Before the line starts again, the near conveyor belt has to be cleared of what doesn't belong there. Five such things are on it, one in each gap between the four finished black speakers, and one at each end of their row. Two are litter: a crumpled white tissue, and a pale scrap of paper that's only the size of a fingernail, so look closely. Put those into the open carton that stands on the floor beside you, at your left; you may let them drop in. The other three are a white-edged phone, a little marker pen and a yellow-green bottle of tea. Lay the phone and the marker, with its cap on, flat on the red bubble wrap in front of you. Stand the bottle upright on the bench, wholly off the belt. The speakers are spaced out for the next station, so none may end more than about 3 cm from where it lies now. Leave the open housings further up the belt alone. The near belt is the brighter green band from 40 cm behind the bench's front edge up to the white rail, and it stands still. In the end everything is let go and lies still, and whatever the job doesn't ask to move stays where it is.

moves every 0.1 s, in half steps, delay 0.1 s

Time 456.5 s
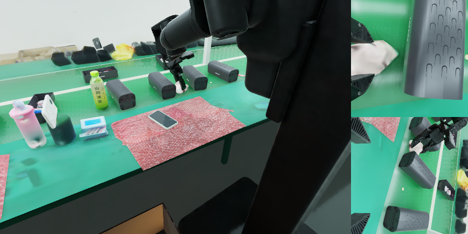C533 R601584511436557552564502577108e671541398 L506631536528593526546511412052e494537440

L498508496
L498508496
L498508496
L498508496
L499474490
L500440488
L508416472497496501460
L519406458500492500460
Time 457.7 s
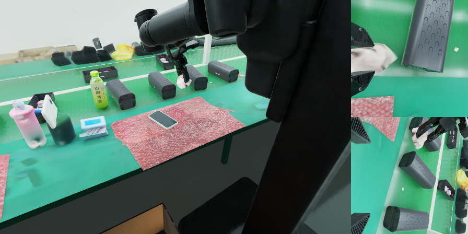C533 R601584511436557552564502577108e671541398 L510614520523594525555508417042e475533429

L517494454500492500490
L510492438499486502490
L516492428497488501490
L514494455498492499490
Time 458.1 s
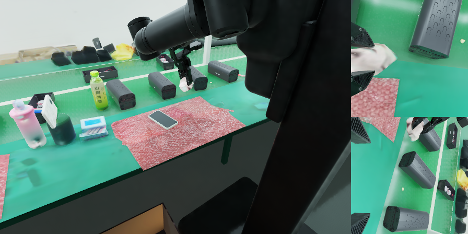C533 R601584511436557552564502577108e671541398 L513613508519595525561508422041e472537422

L502494454498490499490
L487494441497486501490
L486494431497486501490
L495494455500492500490
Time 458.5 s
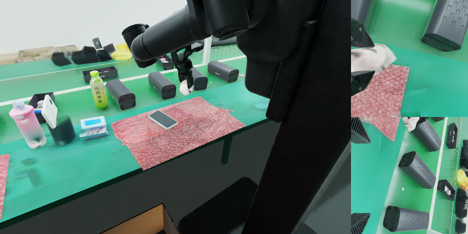C533 R601584511436557552564502577108e671541398 L511612497516596525568507427041e469541415

L487496457500490500490
L472496445497486501490
L467496435497486501490e469486455
L477494460499490502490
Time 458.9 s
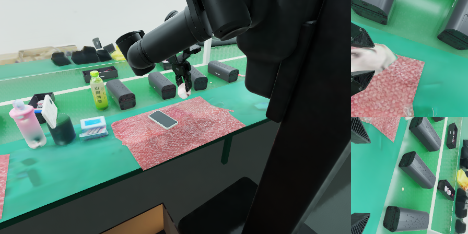C533 R601584511436557552564502577108e671541398 L508613485515596523573505432041e466543407

L467488466501490503490
L464490452499486502490
L456494442498484503490
L468492464501490503490
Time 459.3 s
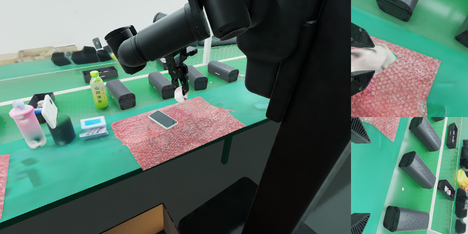C533 R601584511436557552564502577108e671541398 L501611475511597523579506439040e461539399

L470494461499490502490
L470496446497486501490e482482453
L460496440498484503490
L470496461498490503490
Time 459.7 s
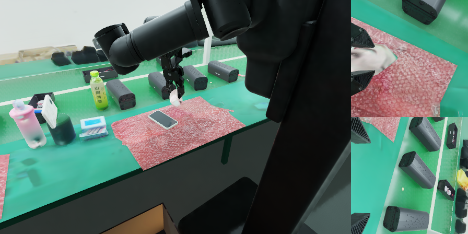C533 R601584511436557552564502577108e671541398 L495610465507597523584506446040e457536390

L474496458497490501490
L469494448499486502490e482468445
L460496440498484503490e480458436
L470498458498492503490
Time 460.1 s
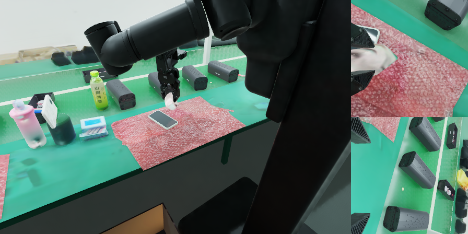C533 R601584511436557552564502577108e671541398 L489610454505598521589506454040e455532380

L473496460498490503490
L470494446499486502490
L461496438498486503490e494456433
L474498458498490503490e496462457
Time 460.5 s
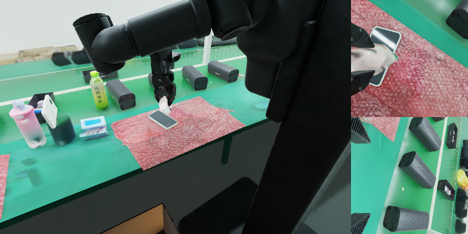C533 R601584511436557552564502577108e671541398 L483609444501598520592506462040e454526370

L474496458498490503490
L467494447499488502490
L462496436496486502490
L475498457496490502490
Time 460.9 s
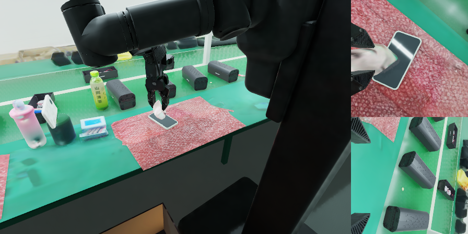C533 R601584511436557552564502577108e671541398 L477609433498598518595507470040e454519359

L477498458499490502490
L472496445499486502490
L466498432496484502490
L481500455496490502490
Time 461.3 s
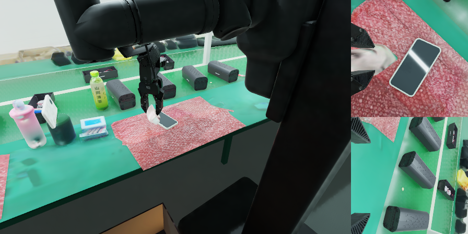C533 R601584511436557552564502577108e671541398 L471608423496599516597508479040e457513349

L482502453496490502490
L480502441497488501490
L472504427496484502490
L484504450496490502490
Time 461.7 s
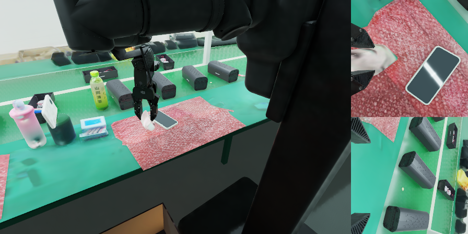C533 R601584511436557552564502577108e671541398 L467609412493599513599509488040e461506340

L488506450496490502490
L486506439498486503490
L483508424496484502490
L491506450497490501490
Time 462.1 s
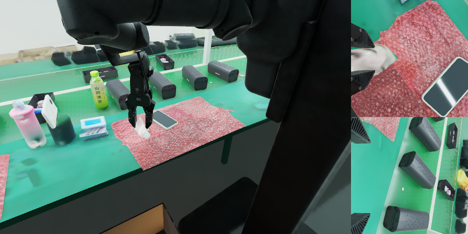C533 R601584511436557552564502577108e671541398 L463610400490599511599511497039e466499333

L494510449494490501490e517464487
L496512439496486502490e521458485
L493514423493484503490
L498510447496490500490
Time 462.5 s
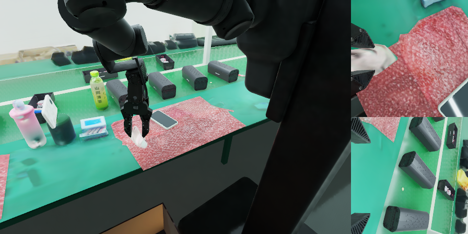C533 R601584511436557552564502577108e671541398 L462612389488599507599512507039e471492329

L500512451497490501490
L498516438498486503490
L503520422494484501490
L503512445496490500490
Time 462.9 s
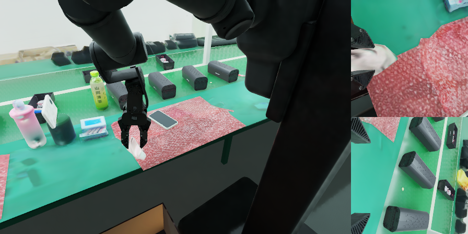C533 R601584511436557552564502577108e671541398 L462615377486599504598513516039e475487326

L504514448496490502490
L506520440498488503490
L511524425494486501490
L506516448496490500490e502484504
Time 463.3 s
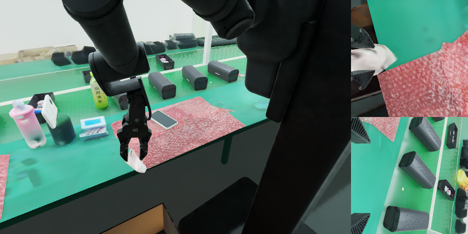C533 R601584511436557552564502577108e671541398 L463619366484599501596515524039e479484324

L510516450497490501490e501486506
L512520439496488502490
L517526423494486501490
L510518450497492501490
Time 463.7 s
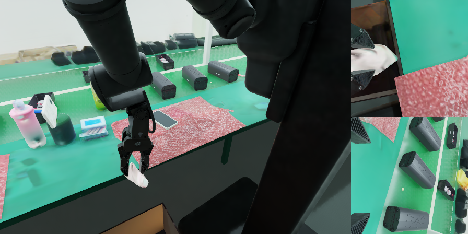C533 R601584511436557552564502577108e671541398 L465623355483599499593516532039e480482324

L511516448494492501490
L512522442496488502490
L518526429496486500490
L512518451497492501490
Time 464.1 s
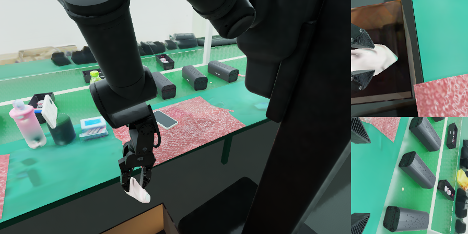C533 R601584511436557552564502577108e671541398 L467628344483598495590518539039e480483323

L510518452497492501490
L513520449497490501490
L512518446496490502490
L509516459499494502490e490508505
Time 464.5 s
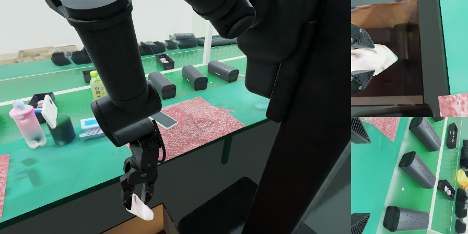C533 R601584511436557552564502577108e671541398 L470631333482598492587520545039e480484323

L505512473500496500490e489506507
L507508474497496501490
L506508478
L505508480498498499490
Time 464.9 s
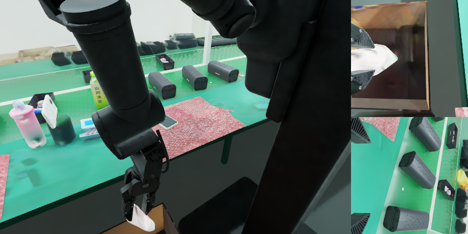C533 R601584511436557552564502577108e671541398 L471633328482598490585521548038e479486323

L502506485
L500504493500498500490
L500504493
L500504493
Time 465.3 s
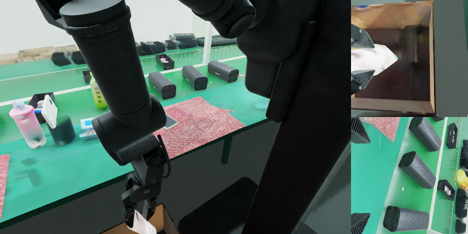C533 R601584511436557552564502577108e671541398 L471634325482598489585521549038e479487323

L500504493500498500490
L501504494
hold
hold
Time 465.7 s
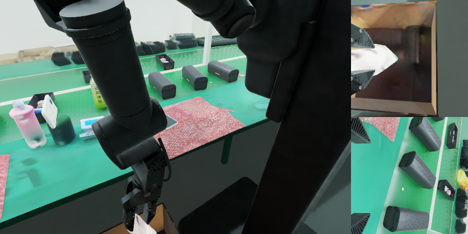C533 R601584511436557552564502577108e671541398 L472635323483598488584521550038e479487323

L495500504
L495500504
L498500503
hold
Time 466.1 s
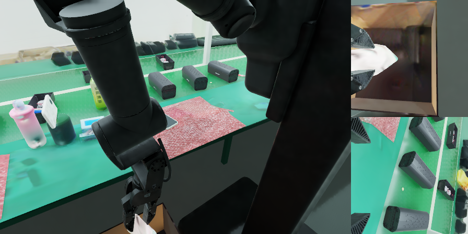C533 R601584511436557552564502577108e671541398 L472635323482598489584521550038e479487323

hold
L499500502502500501535
L499500502500500500535
L502500497500500500530
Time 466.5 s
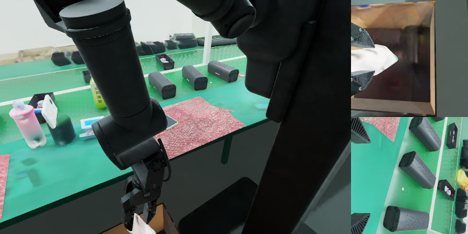C533 R601584511436557552564502577108e671541398 L472635324482598489584521550059e479487323

L500500500500500500513
hold
hold
hold
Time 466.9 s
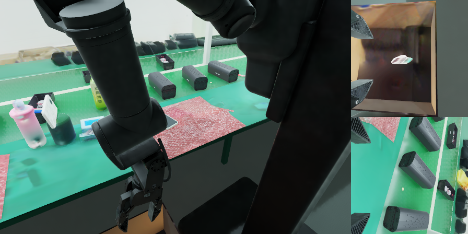C533 R601584511436557552564502577108e671541398 L472635324482598489584521550072e479487323

hold
hold
hold
hold
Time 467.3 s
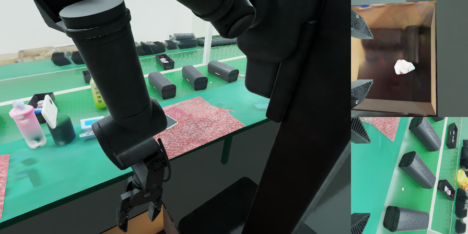C533 R601584511436557552564502577108e671541398 L472635324482598489584521550072e479487323

hold
hold
hold
R484516518494500494492 L493488526503502499500
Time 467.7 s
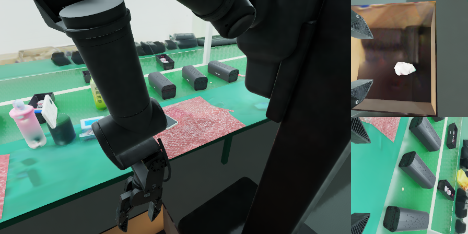C533 R601584511436557552564502577108e672543401 L472635324482598489584521550072e479487323

R465532537490500487492 L486476553506504501500
R460512534496498491493e529544602 L487480548506504501500
R457508535495498492484e515546610 L488480547506504499500
R463532541488498485486 L486474557506504499500
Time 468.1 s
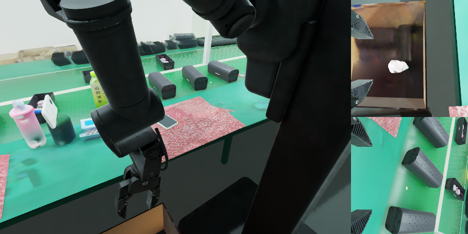C533 R596591516442567547565503576098e674552418 L470631333483598493586519548072e480484323

R451526552490498487490 L481470568509504501500
R461510540495498492495 L488480547506504501500
R459510540495498492486e467534599 L487480544504504500500
R459528543490500487487e448536618 L486474557506504499500
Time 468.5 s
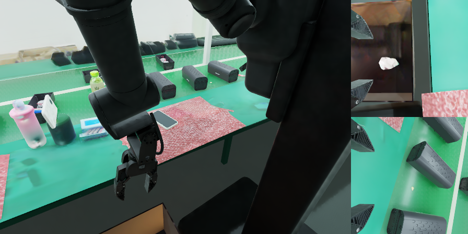C533 R589598523449575542565502576085e668563442 L467627343483598497587517547072e481481324

R453526553490500487490 L479470569509506501500
R463512538495498492500 L484478549506504501500e496486510
R473518540493500489487 L485478547506504501500e494488510
R463532541488500485487 L487474555507506500500
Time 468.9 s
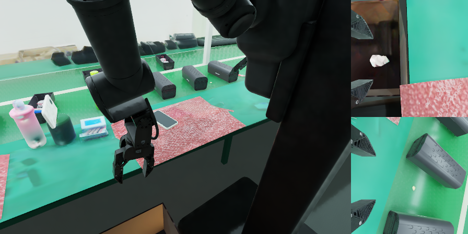C533 R581603531456582537566502575072e661564463 L464622355483598502588515545072e481479325

R459536552486500484490e461472610 L483470565507506500500
R469520535492500490500e477472575 L486480545504504500500
R472520534493500489486 L486480550506504501500
R466532540488500485487 L488476561507504500500
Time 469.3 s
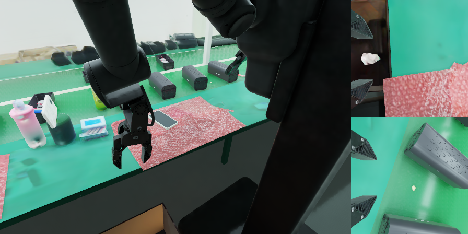C533 R576609539465589530566501575059e654559480 L462617365483598506590512543072e481478326

R451534545486500484490e431468585 L484472575510506499500
R463518534492500490500e461464563 L487482551507504500500
R472518537493500489486 L490482550506504501500
R468528544488500485487 L493480561507506500500
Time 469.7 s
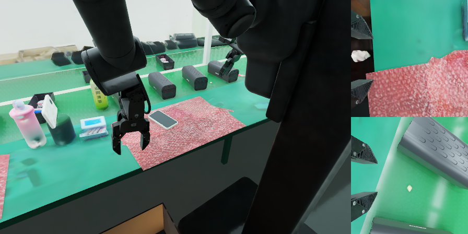C533 R569615546474594523567501574047e643554493 L460613376484598511591510541072e479478326

R455532547486500484491 L489476575509508501500
R466516533492500490500e446458546 L490484550506504501500e485504512
R469516535492500490494e444452545 L493486554506504501500e483506513
R473528547491500485495 L498484560506504499500
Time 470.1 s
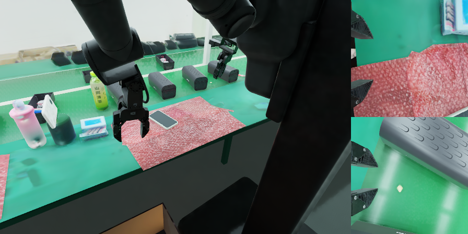C533 R562622554482597514567502574037e627547503 L458609388485597516592508538072e477480328

R462528554489500484500 L494480574509506501500
R469514535493500489500 L490486550506504501500
R481506531497502489500 L495488551506504501500
R482514529495502492500e420444512 L495488562506504501500
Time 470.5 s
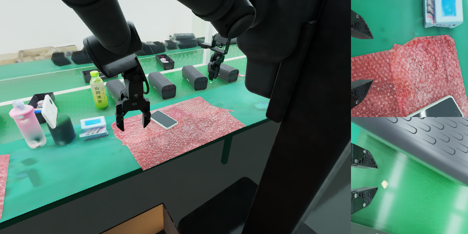C533 R557627561491599507568501574033e609537508 L458607400486597521593506536072e473484330

R480516532494500491500e392438499 L498484576509506501500
R498506534499500490500 L496488552507504500500
R498494515501500494500 L497490550507504500500
R501496506 L499490563507504500500
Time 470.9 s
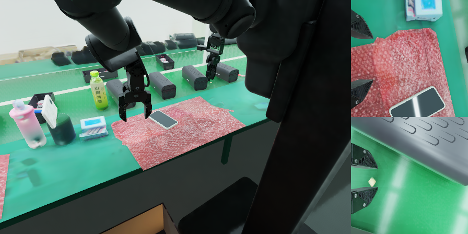C533 R554629565495600504568501574033e596530508 L458604411487596526594504533072e468490333

L501488575507504500500
L498490553506504501500
L498490553506504501500
L499490558506504501500
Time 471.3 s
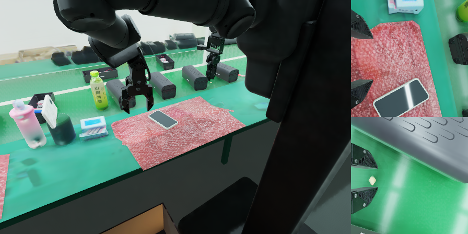C533 R554629565495600504568501573033e595529508 L459603423488595530595503530072e464498337

L500490561507504500500
L498492548
L498492534504502500500
L499492528e494510510
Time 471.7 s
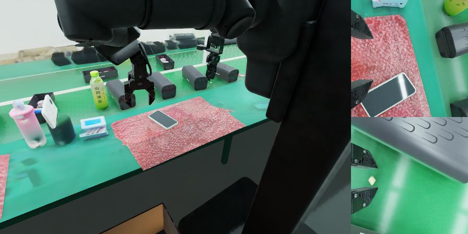C533 R554629565495600504568500574033e595529508 L460602432489594533596501528072e461504341

L497494524
L500500519503502499500
Re506492506 L499500516
Re506490506 L497498512
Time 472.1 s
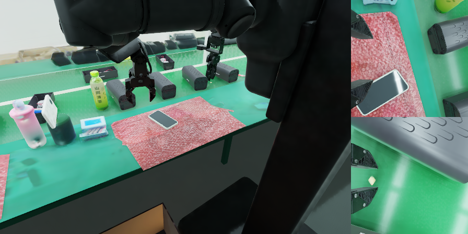C533 R553630564494600503568502574033e595529508 L460601437490593535596501527072e459507343

R512498507 L499498513
R503500502 L497496512
R498502496 L497496512
R498504496 L497496512502500501500
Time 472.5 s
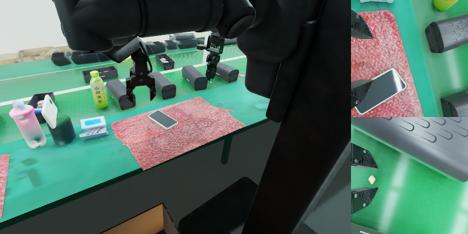C533 R554629566495600504568500573033e595528508 L460601439490593535596501527072e459508344

L498498508
L498498503
L498498503
hold
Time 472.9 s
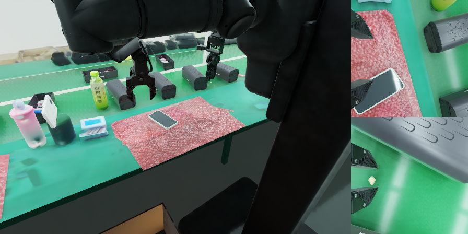C533 R554629565495600504568500574033e595528508 L460600440490593535596501527072e458509345

hold
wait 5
R503504499502500501494
R505508496503498499494
R509512494
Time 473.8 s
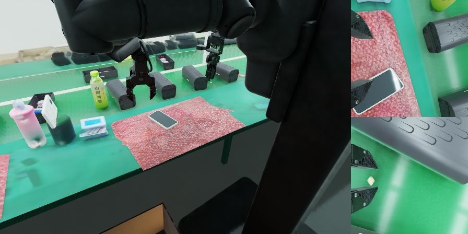C533 R554630566495600506567499574029e596529509 L460600440489593536596501527072e458509345

R507512493
R509512494
R508508495
R506510499
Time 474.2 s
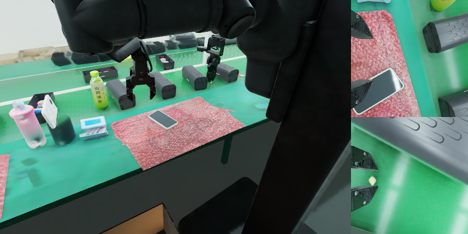C533 R555632564495600506567499574028e598530509 L460600440489593536596501527072e458509345

R503512499
R504512498
R502510497
R503510499
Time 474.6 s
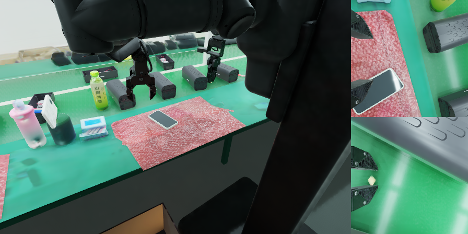C533 R555633565495600505567499574028e598530509 L460600440489593536596501527072e458509345

R503510499
R504508498
R504508498
R500500500
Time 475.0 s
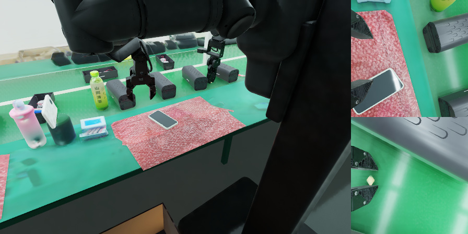C533 R555634565495600505567499574028e597531508 L460600440489593536596501527072e458509345

hold
hold
hold
R502500501500500500473
